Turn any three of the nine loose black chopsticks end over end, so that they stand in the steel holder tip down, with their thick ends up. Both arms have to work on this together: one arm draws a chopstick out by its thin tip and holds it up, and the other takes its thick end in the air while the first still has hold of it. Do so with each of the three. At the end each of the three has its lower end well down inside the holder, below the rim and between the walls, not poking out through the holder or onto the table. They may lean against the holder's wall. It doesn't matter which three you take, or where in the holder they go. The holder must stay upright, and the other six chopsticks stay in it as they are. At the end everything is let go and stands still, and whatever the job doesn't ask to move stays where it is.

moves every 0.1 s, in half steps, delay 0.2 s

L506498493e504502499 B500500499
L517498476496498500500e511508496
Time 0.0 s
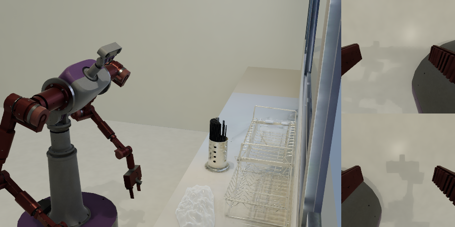C521 R385853626513599497462502407092e301730652 L437849816512599493467498406092e361720851

L537496452490496497500e521518494
L558490427485496495500e535526491
L576480402481496494500e547532488
L591468384477494496500e560538483
L602456365474494495500e573542479
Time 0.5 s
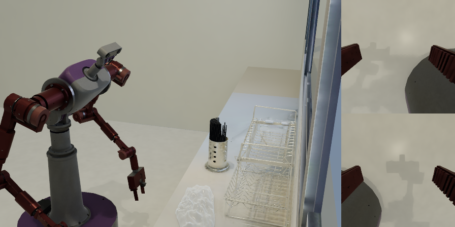C521 R385853626513599497462502407092e301730652 L447847804515598486469491405092e367724849

L613440348470496494500e585544476
L619422335467500493500e598542471
L619404324466500496500e609538467
L614384317464502496500e621534464
L607364316464506496500e631524461
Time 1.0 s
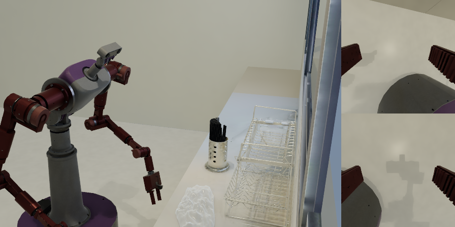C521 R385853626513599497462502407092e301730652 L479828759521588457471464411092e392735842

L597344315465510498500e642516457
L579330320468514499500e647502455
L561320329470518501500e653488452
L542310341472520500500e657472451
L524306356477522500500e658456453
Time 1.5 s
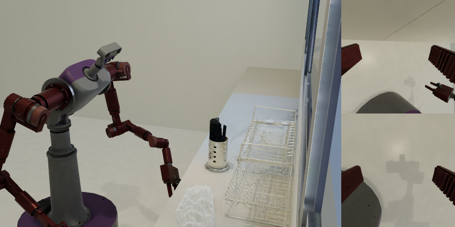C521 R385853626513599497462502407092e301730652 L501790715516572432463441428092e425738832

L502314375484526502500e655440452
L485318392490526502500e650422451
L469332413494526502500e642406457
L462342433498526501500e634390460
L453360456506524500500e623378464
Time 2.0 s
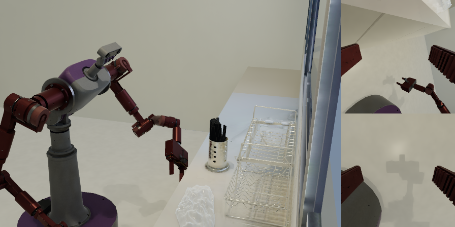C521 R385853626513599497462502407092e301730652 L499736678495559420450429451092e468720819

L451376474513522499500e611364466
L453388488517520500500e598354471
L457404506519516499500e581348478
L463416521523510498500e565344486
L471428530527506498500e550340490
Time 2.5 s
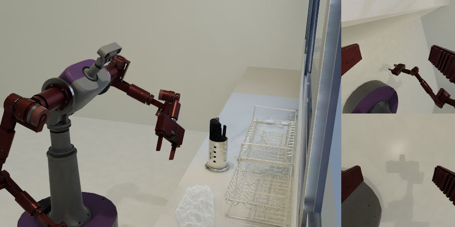C521 R385853626513599497462502407092e301730652 L485704673479568430441434454092e496684811

L478434538527502498500e534340493
L486438546527496498500e520344501
L493438550526492496500e507346506
L497442553525490497500e494354511
L498442556525488497500e483362513
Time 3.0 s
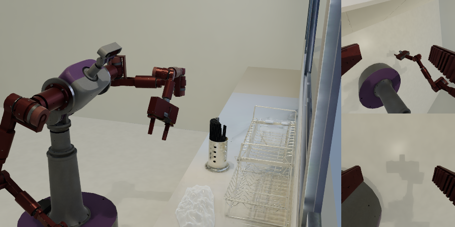C521 R385853626513599497462502407092e301730652 L478688684479584451440449438092e504644810

L500444556523484498500e476372516
L501444553521482498500e469382518
L501448549517482500500e464394518
L500450545515482499500e461406521
L501450542512480498500e460416519
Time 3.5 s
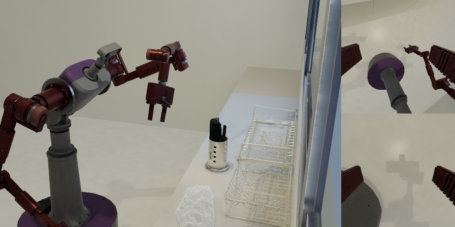C521 R385853626513599497462502407092e301730652 L477675698485593466448463423092e500613814

L499456537511482500500e460428519
L497462531509486501500e463440516
L497466525506486500500e469452514
L498472518504488500500e475464512
L498480511503492501500e482474509
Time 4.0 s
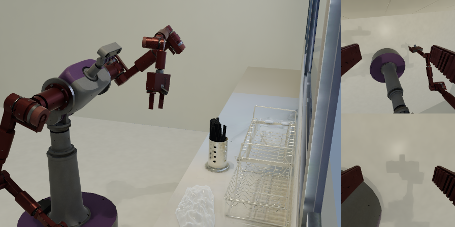C521 R385853626513599497462502407092e301730652 L476664710491596475461473412092e490593819

L500488506e490486506
L501496502e497496503
hold
hold
hold
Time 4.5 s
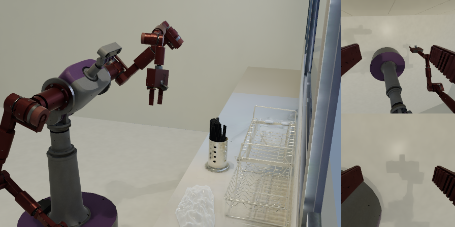C521 R385853626513599497462502407092e300730651 L476661712491597476464475410092e487588820

hold
R498498494e499500496
R491496478500504500500e493496488
R485490454499510498500e487494477
R477482429499512498500e478488465
R471474408497516499500e473484452
R470464387496520495500e469478441
R469452373495520493500e464470433
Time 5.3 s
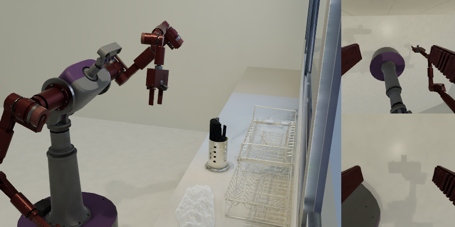C521 R382850616514599496456503410092e297728646 L476661712491597476464475410092e487588820

R472436359497522493500e462462423
R480418347496522489500e463454415
R488398340495522487500e463444409
R501380339494520485500e465434404
R516360340495518482500e470424398
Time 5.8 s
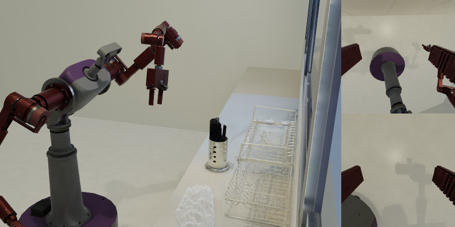C521 R375831575521597489436505423092e287716623 L476661712491597476464475410092e486588820

R535340350497516480500e477414395
R554322368496512478500e484406397
R574308390499506475500e494398400
R591296414501502474500e505390400
R609288443503498475500e516382402
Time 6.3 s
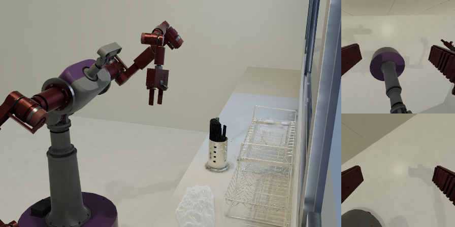C521 R385791540537591483429516432092e282696599 L476661712491597476464475410092e486588820

R626286476506492476500e531380407
R635288513509486477500e543378415
R640294552511482479500e552376424
R638310586516478481500e562380433
R632326621518474487500e574382442
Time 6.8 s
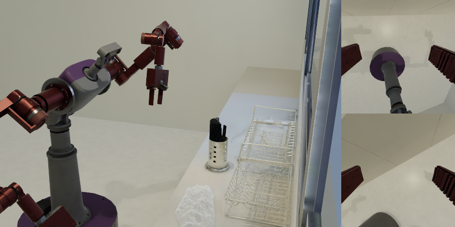C521 R421729535560580493440539430092e291662573 L476661712491597476464475410092e487588820

R623340648520472490500e584388451
R610358670524470495500e590396461
R590374686525470499500e596400470
R571392698525470503500e597410480
R550410697524468506500e596420489
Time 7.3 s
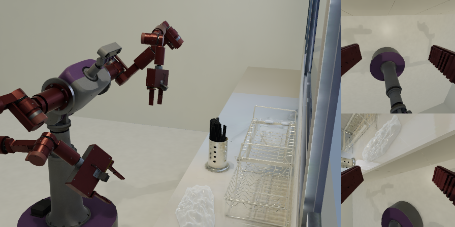C521 R450689570565573522461557428092e310636561 L476661712491597476464475410092e487588820

R532422695523468509500e595428496
R514436683522472513500e591440502
R501446671520474514500e586448506
R493456655518476514500e578456509
R485466634516480515500e569464512
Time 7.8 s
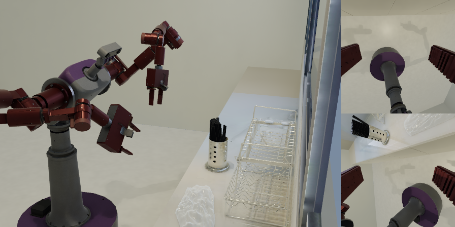C521 R459666626546568557476571434092e336615559 L476661712491597476464475410092e487588820

R482474610513482512500e556472511
R481480584511486511500e545480511
R484486560507490508500e531486508
R491492533504494505500e519492504
R498498511e507498502
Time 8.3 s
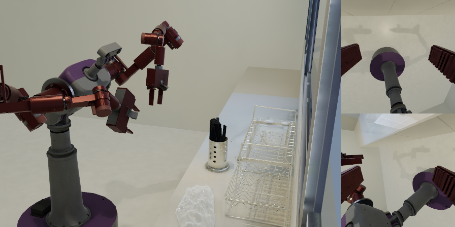C521 R456659652531565570477576440092e350608561 L476661712491597476464475410092e486588820

hold
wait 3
B505501500
B510503500
B514504500
B518505500
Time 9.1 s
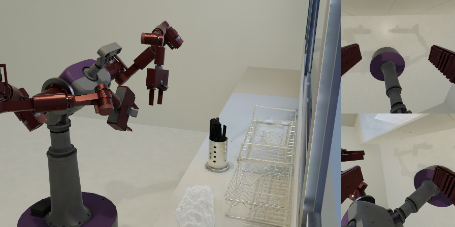C521 R455659655528564571477577440092e353607561 L476661712491597476464475410092e487588820

B519506500
B519506500
B519507500
B519507500
B519507500
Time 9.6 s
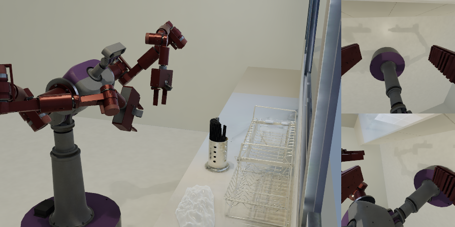C521 R461659654528564571477577440092e358607561 L482661711491597476464475410092e493588820

B519506500
B519506500
B518506500
B518506500
B518507500
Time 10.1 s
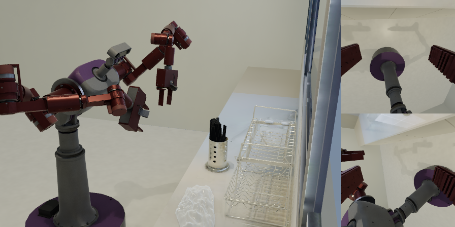C521 R467659654528564571477577440092e364607560 L488661711491597476464475410092e499588819

B519507500
B519507500
B519506500
B519506500
B519506500
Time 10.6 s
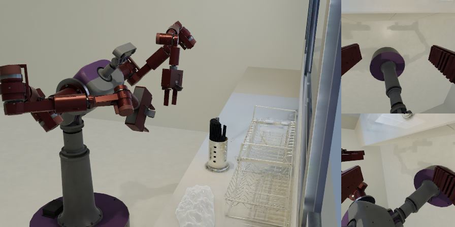C521 R474659653528564571477577440092e371607560 L495661710491597476464475410092e505588819

B519506500
B519507500
B519507500
B519507500
B519506500
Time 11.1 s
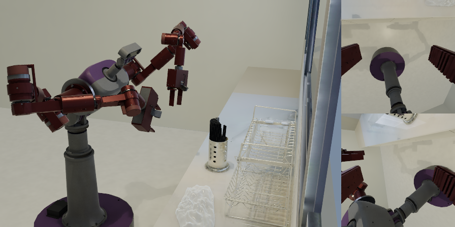C521 R480659653528564571477577440092e377607559 L501661710491597476464475410092e512588818

B519506500
B518506500
B518506500
B518507500
B519507500
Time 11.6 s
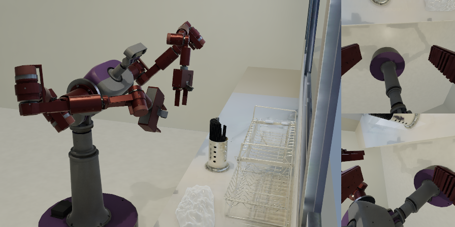C521 R486659652528564571477577440092e384607559 L507661709491597476464475410092e518588818

B519507500
B519506500
B519506500
B519506500
B519506500
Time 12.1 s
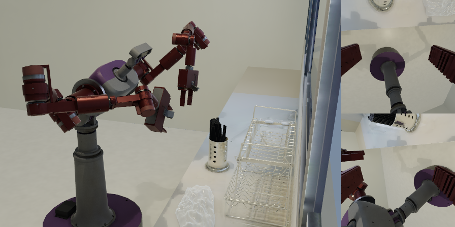C521 R492659652528564571477577440092e389607558 L513661709491597476464475410092e524588817

B519507500
B519507500
B519507500
B519506500
B518506500
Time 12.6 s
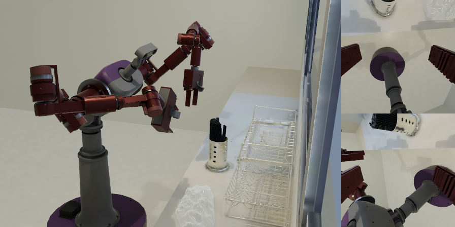C521 R499659652528564571477577440092e396607558 L520661708491597476464475410092e530588817

B518506500
B518506500
B519507500
B519507500
B519507500
